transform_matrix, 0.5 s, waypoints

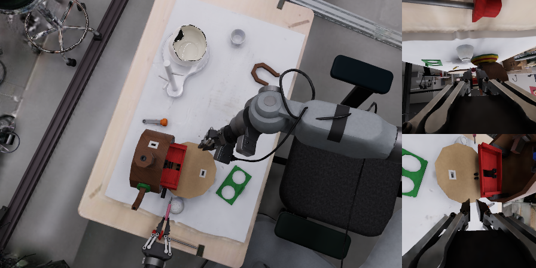R 442 -303 127, 31 45 -84, 83 30 47, 17. L 393 -58 74, 38 -79 -48, 91 42 3, 9. Camera 399 -233 1037, 8 -11 -99, -78 -62 1
right matrix: -0.469 0.826 0.313 0.442 0.839 0.305 0.451 -0.303 0.277 0.475 -0.835 0.127; gripper: 0.017
left matrix: -0.178 0.908 0.379 0.393 0.444 0.418 -0.792 -0.058 -0.878 0.028 -0.478 0.074; gripper: 0.009

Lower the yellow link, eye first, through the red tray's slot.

right matrix: -0.856 0.492 0.158 0.425 0.514 0.786 0.343 -0.327 0.045 0.375 -0.926 0.110; gripper: 0.018
left matrix: -0.178 0.908 0.379 0.393 0.444 0.418 -0.793 -0.058 -0.878 0.027 -0.477 0.073; gripper: 0.000
